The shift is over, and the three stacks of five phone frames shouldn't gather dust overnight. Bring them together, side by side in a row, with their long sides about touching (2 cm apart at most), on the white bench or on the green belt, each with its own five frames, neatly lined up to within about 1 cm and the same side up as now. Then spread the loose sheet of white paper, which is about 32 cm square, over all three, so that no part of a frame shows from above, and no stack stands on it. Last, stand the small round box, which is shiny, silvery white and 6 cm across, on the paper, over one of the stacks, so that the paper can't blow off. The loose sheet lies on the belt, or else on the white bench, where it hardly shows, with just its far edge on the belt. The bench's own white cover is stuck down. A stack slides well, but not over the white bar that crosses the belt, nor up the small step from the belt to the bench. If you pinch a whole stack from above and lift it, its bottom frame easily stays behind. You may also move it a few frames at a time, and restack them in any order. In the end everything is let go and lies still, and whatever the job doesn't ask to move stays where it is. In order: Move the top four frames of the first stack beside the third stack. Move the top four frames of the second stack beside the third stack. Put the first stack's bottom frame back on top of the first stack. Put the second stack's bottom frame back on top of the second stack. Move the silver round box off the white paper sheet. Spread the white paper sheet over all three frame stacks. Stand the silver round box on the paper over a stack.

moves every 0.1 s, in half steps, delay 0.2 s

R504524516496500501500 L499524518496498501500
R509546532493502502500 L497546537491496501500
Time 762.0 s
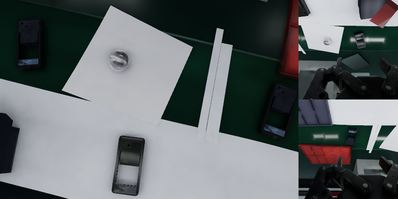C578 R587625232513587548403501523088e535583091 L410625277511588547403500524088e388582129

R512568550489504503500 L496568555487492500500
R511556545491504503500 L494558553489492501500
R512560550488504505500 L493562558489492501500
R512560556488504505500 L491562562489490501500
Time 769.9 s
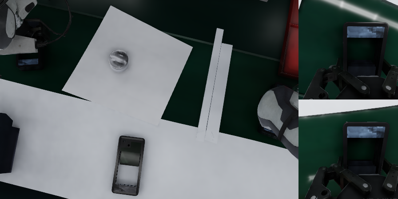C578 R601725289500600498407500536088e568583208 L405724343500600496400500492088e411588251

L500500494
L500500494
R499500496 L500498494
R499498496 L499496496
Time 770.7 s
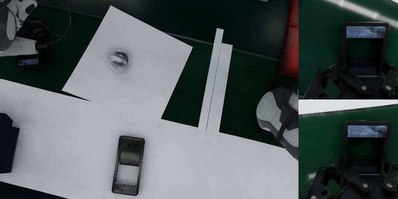C578 R601726289500600500406500535088e568583208 L405725343500600496400500493088e411588252

R499494498 L501492498
R499492498 L501490498
R499492498500502500460 L501492498500500500460
R499492498500502500460 L499494496498500499460
R499492498500502500460 L500496494498500501460
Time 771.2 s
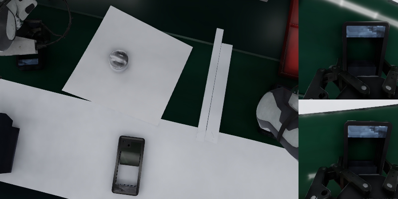C578 R601726289500600500406500535088e568583208 L405724344500600497400500493087e411588251

R499492498500500500460 L500498494498500501460
R499492498500500500460 L500498494498500501460
R499492498500500500460 L500498494498500501460
R501494498 L499498496
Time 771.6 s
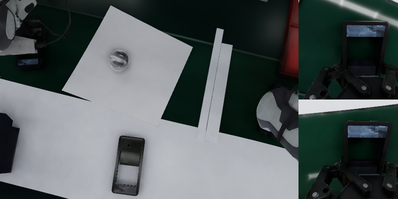C578 R601725289500600500406500535078e568582208 L405724344500600497400500493078e411588251

R501496498
hold
hold
R499494496 L499494498
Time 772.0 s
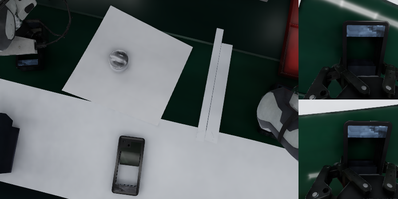C578 R601724289500600500406500535078e568582208 L405724343500600496400500493078e411588251

R498488493 L499488496
R498478493 L499476496
R498468493 L499468496
R485436487 L508434481
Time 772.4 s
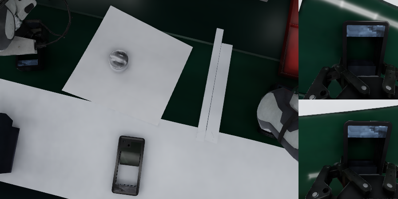C578 R601724289500600501406500535078e567581207 L405723342501600496400500493078e411587250

R472406481498494499490 L516406467501504502490
R451414470498492499490 L530416442501506502490
R433432460496492499490 L538436424501506504490
R428460455497492497490 L538464416501506504490
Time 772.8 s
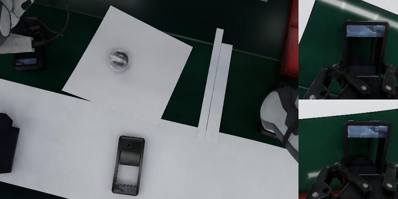C578 R598714288499600501406499535078e565576202 L408714340502600496400502494078e411581245

R423484451497492497490 L538486411500504506490
R423496451497494495490 L536496417504504507490
R424500456498494493490 L539500422506502506490
R449500470500498494490 L527498447506502506490
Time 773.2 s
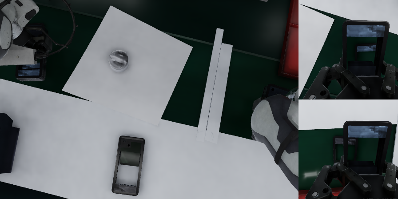C578 R586709281497600500405497530078e561570195 L415709326502600493400502498078e412573236

R448498472500496494490 L528494448506502506490
R446496471500496492490 L531490447506502506490
R435494467500496492490 L538490438507502504490
R449494476500496492490 L531490455507500504490
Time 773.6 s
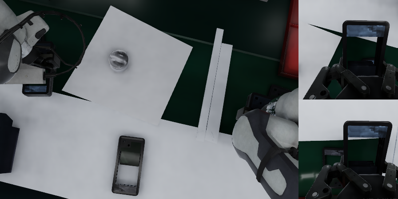C578 R576710276497600499404497528078e558567191 L421710316501600493400501500078e413569230

R445492475502496492490 L534490452507502504490
R443492474502496492490 L537490449507502504490
R434492469502496492490 L543490440510502503490
R451492477502496492490 L534490456510502503490
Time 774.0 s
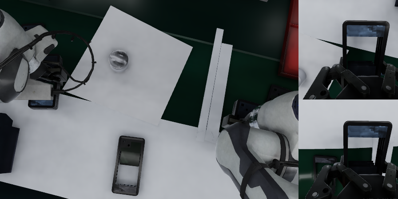C578 R566710271497600499403497525078e555565188 L427710306501600492400501502078e414566225

R447492475502496492490 L536488452510502503490
R443492474502496494490 L537488449508502502490
R434492471502496494490 L543488442508502502490
R448492480504496495490 L536488459508500502490
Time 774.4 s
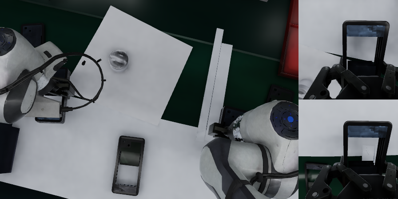C578 R556710266497600499403498523078e553563184 L432710296500600492400501504078e414563219

R444492479504496493490 L538486457510502503490
R441492475504496493490 L541486454510502501490
R431492473504494493490 L547486443510502501490
R445492481504496495490 L538486459510502501490
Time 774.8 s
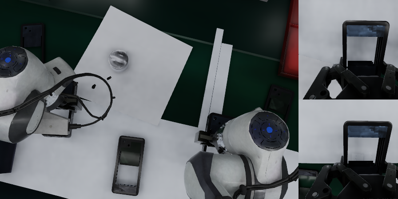C578 R547710261498600498402498521078e550562181 L438711286500600492400500506078e414561214

R444490479504496495490 L538486457510502501490
R440490477504496495490 L541484454508502500490
R429490474504496495490 L550486446508502500490
R445490483504496495490 L541486462508500500490
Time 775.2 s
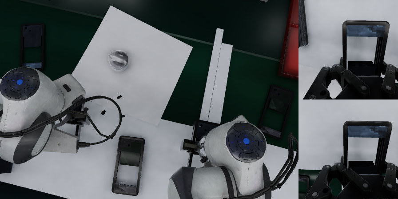C578 R537710256498600498402498518078e548561178 L444711276499600492400500508078e414559209

R441490482504496495490 L544486459511502499490
R439490479506496495490 L545484455511502499490
R429492474506494495490 L552486445511502499490
R443492482506496495490 L543484461509500499490
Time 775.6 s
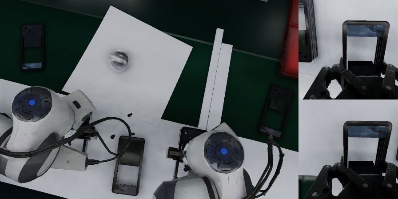C578 R528710252498600498401498516078e546560176 L450711266499600492400500510078e414558205

R441494482506496495490 L546484460509502499490
R439496481506496495490 L549486456509502499490
R435498480506496495490 L553488451509502497490
R446518485506496495490 L550510461509500497490
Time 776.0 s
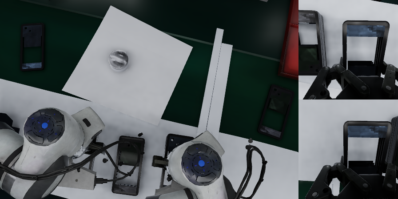C578 R518710247498600498401498514078e544560174 L455711257498600492401499512078e414557201

R460532494506496495490 L541524477509498497490
R476542503504498495490 L531532493507496496490
R484544510 L525534506506496495490
R485544514 L526536512505496497490
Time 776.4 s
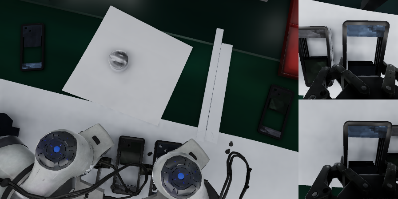C578 R512712243499600499401499511078e542560175 L459713249498600494401499514078e415557199

R485542516 L527536515
R485538521 L528536517
R485530523 L528528517
R487528523 L530526520
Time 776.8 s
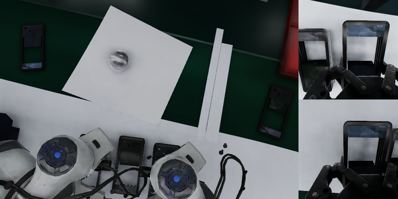C578 R512717242499600499401500511078e541561179 L459717248498600495401499513078e417558202

R486526525 L531524520
R486526525 L531522522
R484528524 L531524522
R484530524 L533526523
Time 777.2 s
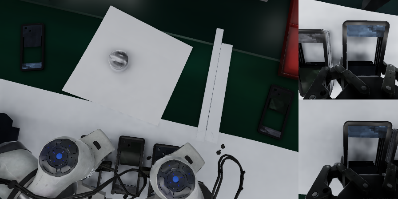C578 R512719242499600499401500511078e541563181 L459719248498600494401499513078e419559204

R484530524 L533526523
R486524525 L533522523
R486520525 L532518525
R488516526 L532514525
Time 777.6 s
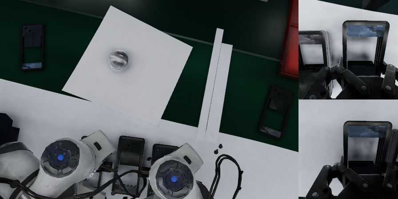C578 R511722242499600499401500511078e540563183 L459721248498600495401499513078e420560206

R489512524 L532510526
R489512524 L532510526
R489512524 L532510526
R488512519 L527510521
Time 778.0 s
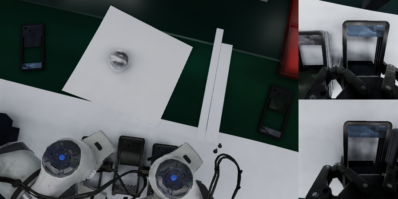C578 R511722243500600499401500511078e540564185 L459722248498600495401499513078e421560208

R491512514 L517510514
R496508507 L508508507
L501504502
hold
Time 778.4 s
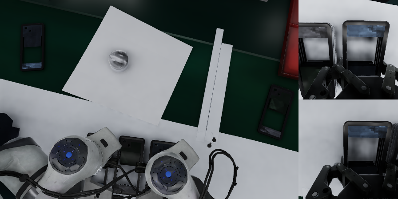C578 R510724245500600500401501512078e539565187 L463723251499600496401499512078e423562210

R502494499 L496494499
R501494496 L496492499
R501494496 L496492499
R501494496 L496492499
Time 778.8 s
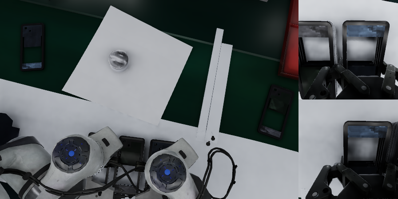C578 R510724245501600500401501512078e539566188 L463724251499600496401499512078e424562211

R501494496 L496492499
R501494496 L496492499
R501494496 L496492499
R501494496 L496492499
R501494496502500501514 L496492499
R501494496 L497494497
R502496494 L495496494
R502498494 L494498494
R499498498500500500493 L497500495
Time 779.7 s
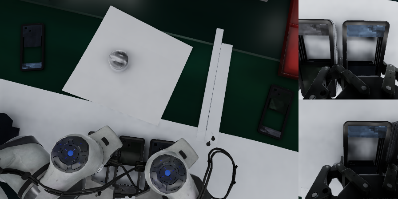C578 R510724245500600500401500512089e539566187 L463723251499600497401500511078e424562210

R498500499500500500493
R498502499500500500494
hold
hold
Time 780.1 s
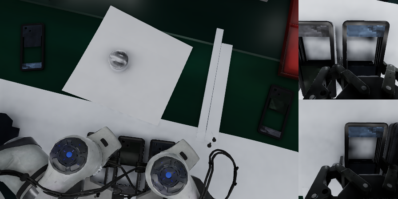C578 R510723245500600501401500512082e539565186 L463723251499600497401500512078e423562210

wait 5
R501496498
R501490496
R503482497
R504474495
R504466495
R504460493
R504454493 L500500500500500500514
R506450494
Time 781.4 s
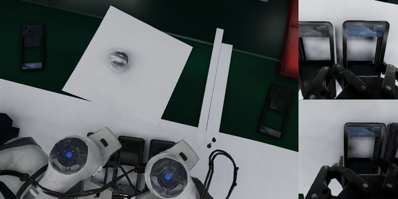C578 R509721245500600502401500511082e539564184 L463723251499600496401499512078e423562210

R506446494 L498494499
R504444493 L497488497
R530452505495504503500 L497480497500500500493
R555460517495504503500 L497472497500500500493
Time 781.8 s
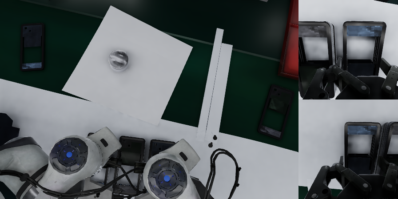C578 R510715246501600502401501511082e541561179 L463723251499600496401499512088e423561209

R554472516495504503500 L499474498501500498494
R566484522495504503500 L499470498
R571492526494504505500 L499468496
R556494521494502505500 L497472495
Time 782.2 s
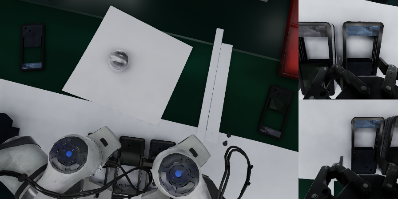C578 R517710249502600502401502514082e543560175 L462720251498600496401499512082e421560207

R563494528494504505500 L499468496
R565494533494504505500 L499464496
R549494530494504505500 L501468496
R558496537494504505507 L501462496
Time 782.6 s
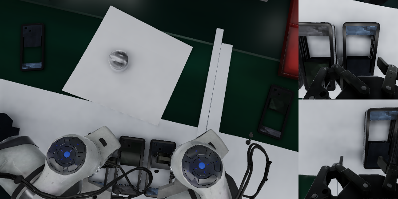C578 R527710252502600502401502516082e546560175 L462717251498600497401498512082e419559204

R565498541494504505507 L501458496
R550500534494502505507 L501466496
R550504534494502505500 L485474521
R546508533494502506500 L469484545499496496500
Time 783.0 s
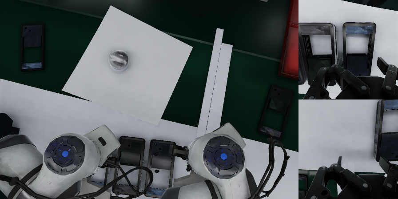C578 R536708256503600503402502519089e548560176 L462712251498600497401498512082e416558200

R548510536494504506500 L456492568499494498500
R539512531494502506500 L460496563499494498500
R542512534494502506500 L461496572
R544512534492502506500 L463498579499496498500
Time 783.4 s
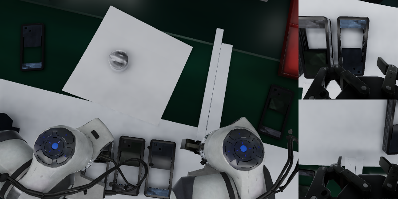C578 R543708260503600503402502521089e549560177 L457710257498600497401499510082e413557199

R551512539492504506500 L460500590
R540512533494502505500 L468504576
R542512534494502506500 L467510580496496501507
R544514534494502506500 L466514584496496501507
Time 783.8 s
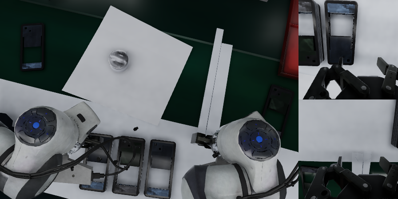C578 R550708263503600502403502523089e551561179 L450708266500600498400500508082e412557201

R551512537494502506500 L461518595496496501506
R542512534494502506500 L468520582
R544512534494502506500 L465520586496496501500
R546512535496502507500 L463520587
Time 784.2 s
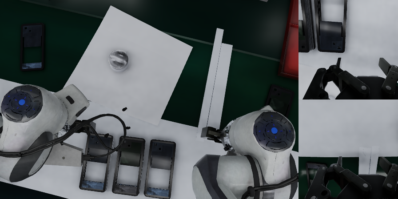C578 R557708266503600502403502525089e552562182 L444707276500600498400500506088e412558205

R551512537496502507500 L458520596498496501500
R543514532496502507500 L467520582
R544514532494502506500 L463522585496496499500
R546514535494502506500 L461522586
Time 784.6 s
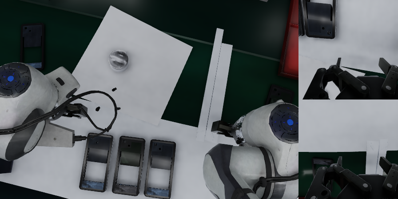C578 R564708270503600502404502527089e554563184 L438707286499600498400499504088e412560210

R551514539496502507500 L456520597496496499500
R542514534496502507500 L467520582496496499500
R544514534496502507500 L468522584496494499500
R546514535495502509500 L467524586497494497500
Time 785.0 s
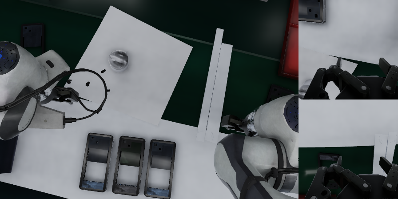C578 R570708273504600502404503528089e556564186 L432707295498600498400498503088e412561215

R551514539495502509500 L462524595497494497500
R543514532495502509500 L468524582497496497500
R546514535496502507500 L465526586497496497500
R548516536496502507500 L465526588495496496500
